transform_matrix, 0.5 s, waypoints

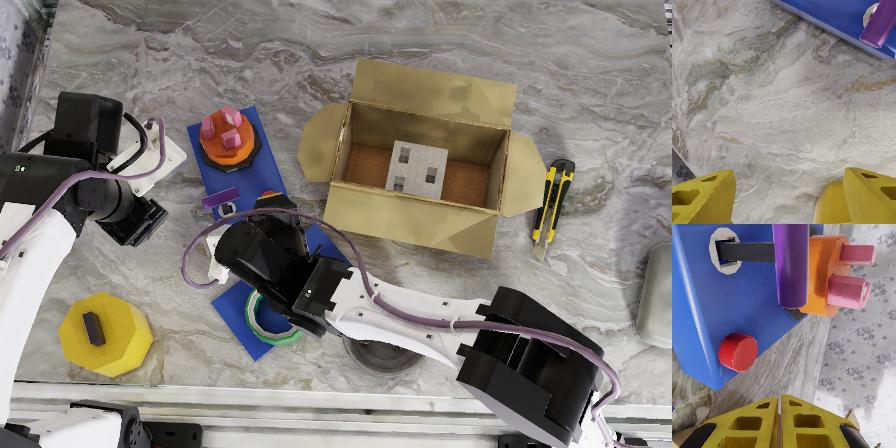R 326 116 115, 82 24 -52, 50 14 85, 0. L 300 294 179, 32 7 -94, -60 -75 -26, 53. Camera -3 -5 935, 35 3 -94, 4 -100 -2
right matrix: -0.281 0.504 0.817 0.326 0.960 0.142 0.243 0.116 0.006 0.852 -0.523 0.115; gripper: 0.000
left matrix: 0.729 -0.603 0.324 0.300 -0.654 -0.753 0.072 0.294 0.201 -0.265 -0.943 0.179; gripper: 0.053

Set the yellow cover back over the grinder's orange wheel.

right matrix: -0.284 0.509 0.813 0.326 0.959 0.150 0.241 0.116 0.000 0.848 -0.530 0.112
left matrix: 0.930 0.049 0.365 0.228 -0.029 -0.978 0.206 0.333 0.367 -0.202 -0.908 0.149; gripper: 0.042
